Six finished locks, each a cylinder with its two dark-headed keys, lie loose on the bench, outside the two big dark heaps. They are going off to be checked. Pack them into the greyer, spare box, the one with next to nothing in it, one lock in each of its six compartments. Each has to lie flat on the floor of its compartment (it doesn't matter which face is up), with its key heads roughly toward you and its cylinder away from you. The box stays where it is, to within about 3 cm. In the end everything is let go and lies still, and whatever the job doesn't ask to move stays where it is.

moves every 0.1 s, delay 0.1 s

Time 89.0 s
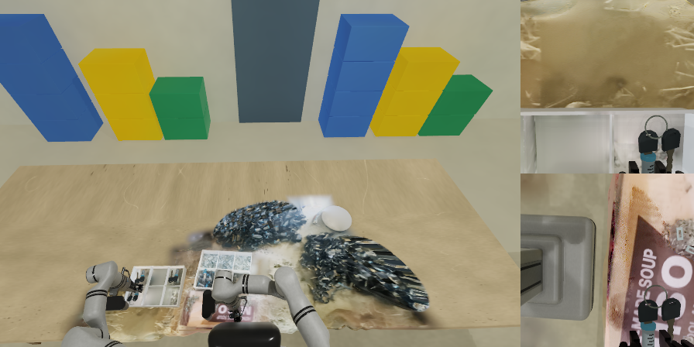C547 R481794319511599495487506599025e524703320 L363795344500599514400500499020e379713282

R509476500501501501500e512482508 L505466499499509501505
R516480502501502501500e519484510 L514470497499511501500
R521484504 L521474495499510501500
R526490504500503500500 L527482492499510501500
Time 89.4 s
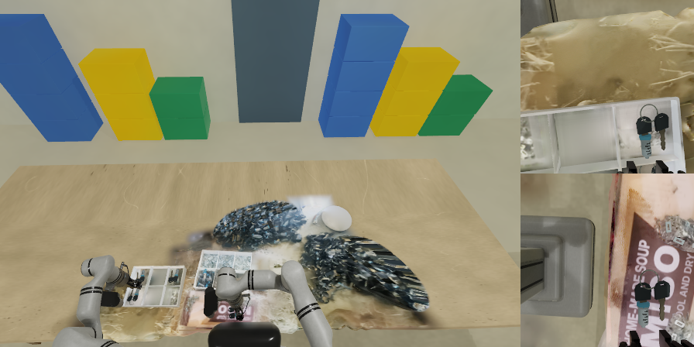C547 R484786320510599496488505599025e528698322 L368785344501599513401499511024e377708281

R528493503500503500500 L528487491499510501500
R528496503500503500500 L530493490499510500500
R528498502500503500500 L531495491499510500500
R529499502500503500500 L532498491499510501500
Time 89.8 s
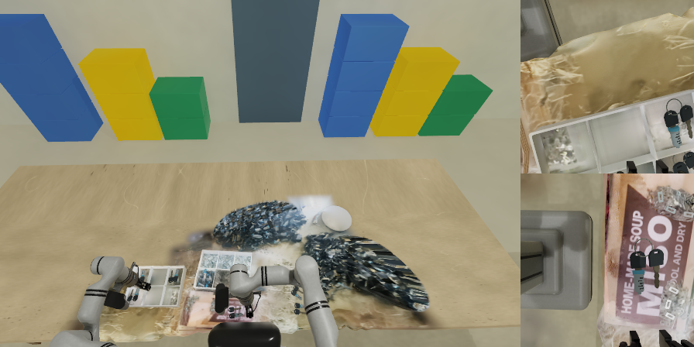C547 R494783321509600497491504599025e539696325 L380780341502599512403499526024e376707279

R529500503500503500500 L533500491499511501500
R529501504501503500500 L533501490499511500500
R528501503501503500500 L533500490499510500500
R528501502 L534500491499511500500
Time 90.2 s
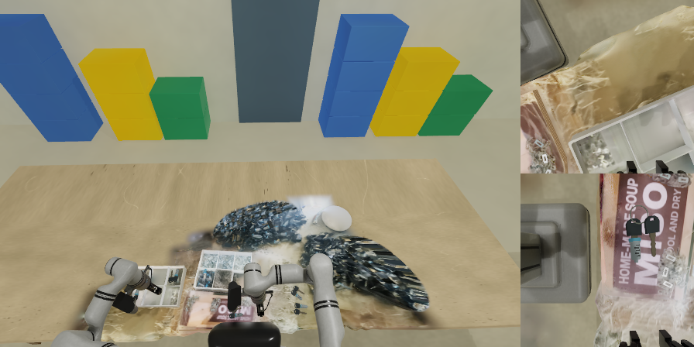C547 R505783322509600498493503600025e550696326 L394780337503599511408499540024e377709280

R528501503500503500500 L534500492500511500500
R529502503500503500500 L534500492500511500500
R528502503500503500500 L534500491499511500500
R528501502500503500500 L534500492499511500500
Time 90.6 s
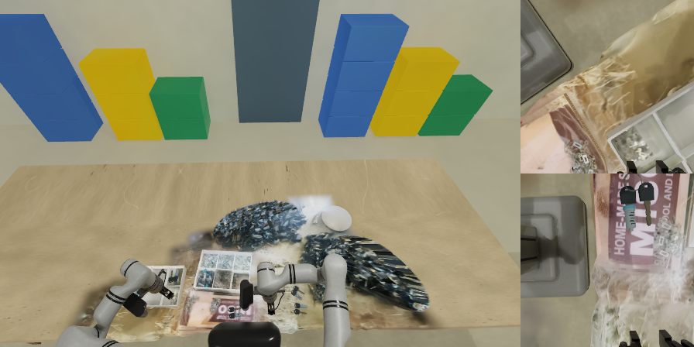C547 R517783324509600498496502600025e562696325 L409780334505599509416499555024e379711283

R528501502500503500500e529505492 L534500492500511500500
R528501502501503500500e529506491 L534500492500511500500
R529502502501503500500 L534500492500511500500
R529501502 L534499492500511500500
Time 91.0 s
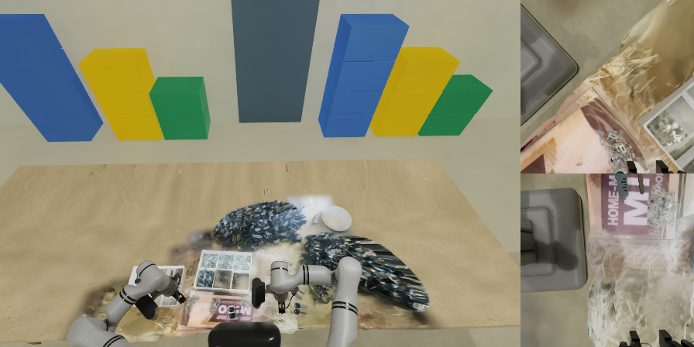C547 R528783325509600499499501600025e572696323 L423780331506599508426499567024e383713289

R528501502500503501500 L534499492500511500500
R528501501500504501500 L534499492500511500500
R528501501500503500500 L534500492500511500500
R528501502500503500500 L534500492500511500500
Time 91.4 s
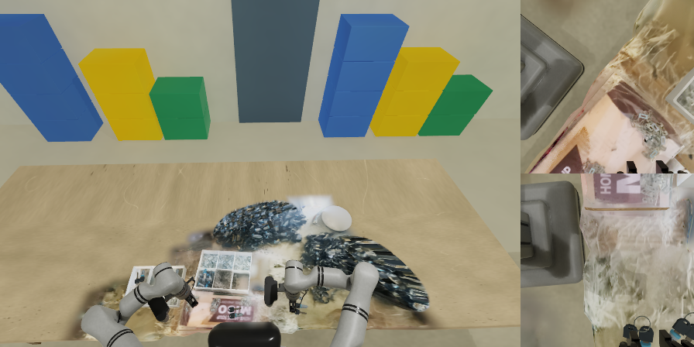C547 R537783326508600499501501600025e582695319 L435780328508599507435500576025e388714296

R528502502501503500500 L534499492500511500500
R527503501501503500500 L534499492500511500500
R524504501500503501500 L535500492501511499500
R520505501500503501500 L535500492501511499500
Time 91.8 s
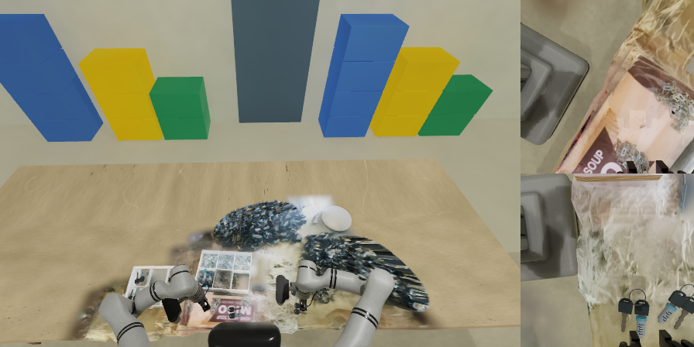C547 R548784328507600500503500600025e591694313 L451780325509599505449500586025e397715304

R518507500500504500500 L534499492500511500500
R512508500 L534499493500511500500
R508510499500502500500 L534500493501511499500
R505510498 L534500492501511499500
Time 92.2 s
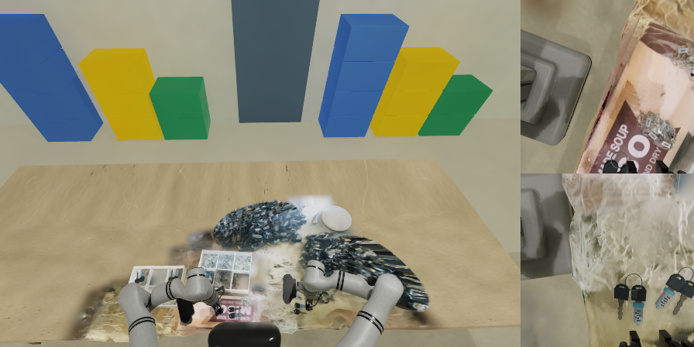C547 R553786329507600501506499600025e595694309 L464780322511599504463500593025e408716311

R503509497 L533500492501510499500e526495513
R501506497 L522500495500507500500e517495508
R500503498 L517501497500506500500
R500502498 L516502496500506500500
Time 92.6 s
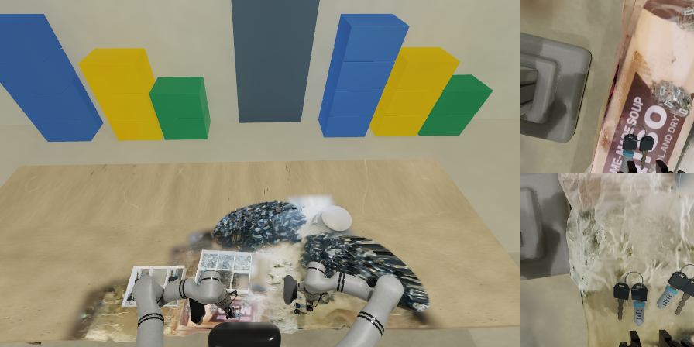C547 R553788329507600501507499600025e595695309 L474780320511599503474500596025e416715315

R501502498 L517502496501507499500
R501502498 L510501498501504499500
R501501498 L508502499500504500500
R501501498 L508503499500505500500
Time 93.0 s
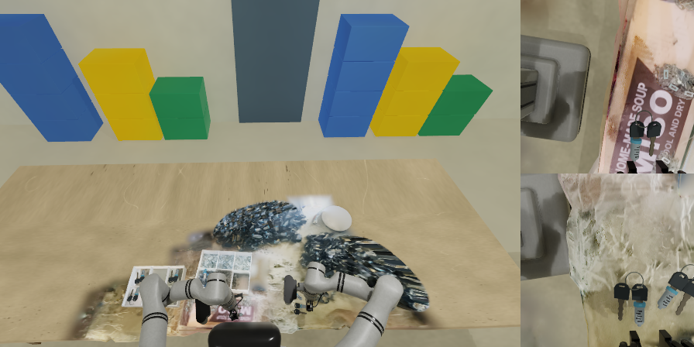C547 R553789328507600500507499600025e595696309 L479781319512599502481500598025e419716316

L509503498501505499500
L507503498501505499500
L505505499500503500500
L502506500
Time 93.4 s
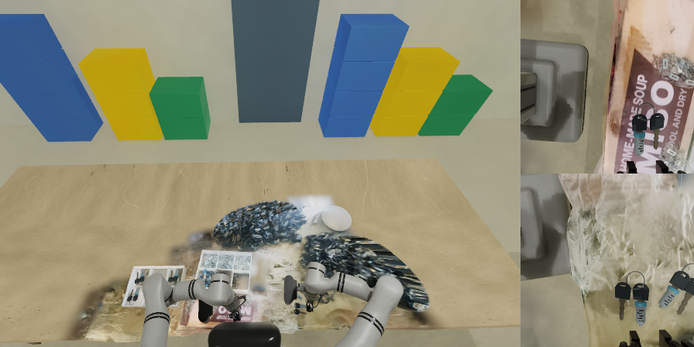C547 R554789328507600500507499600025e595696309 L482783318513599502487500599025e421716316

L501506500
L501504500
hold
hold
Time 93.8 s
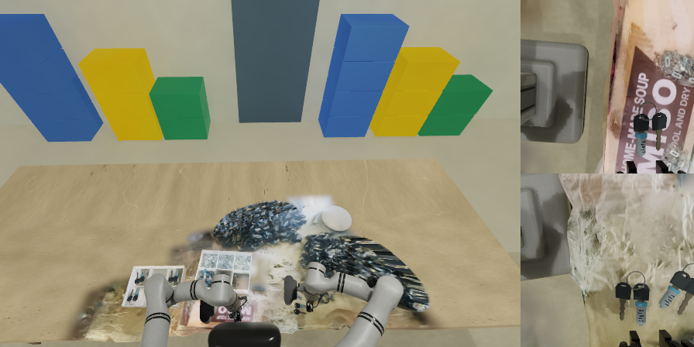C547 R554789328507600500507499600025e595696309 L482784318513599502487500599025e421718315

hold
R497509502 L497509501500502499500
R495517504 L495517501
R495514502 L495513501
R496512501 L498511501500501500500
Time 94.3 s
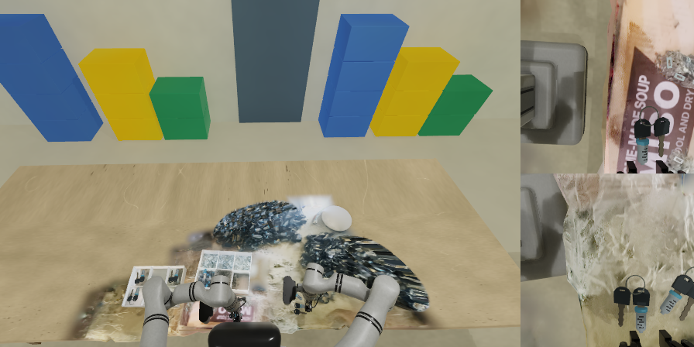C547 R552793329507600500507499600025e594699309 L481789318514599502489500599025e419720314

R498513501 L499512501
R498513501 L499512500500501500500
R499510501 L500510500
R499509501 L500508500
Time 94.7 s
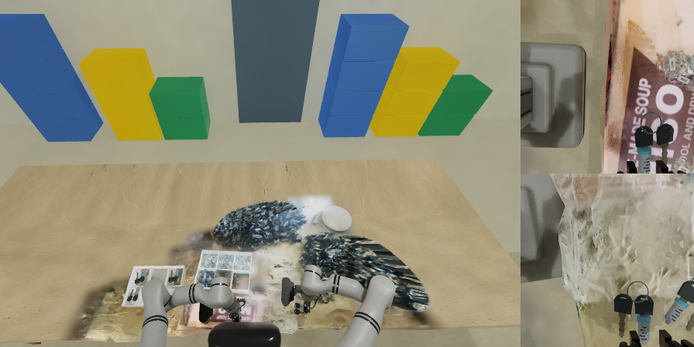C547 R552798329507600500507499600025e593702310 L481793318514599502491500600025e418722313

R500508500 L500507500
R500506500 L500505500
R500506500 L500506500
R500507500 L500507500
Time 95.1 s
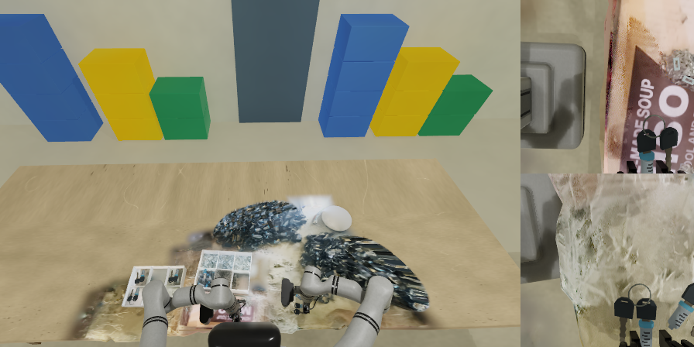C547 R552800329507600500507499600025e593704310 L481796318514599502491499600025e418723312

R500506500 L500505500
R500503500500500500475 L500502500500500500476
R500502500500500500475 L500501500500500500476
R500501500500500500486 L500501499500500500486
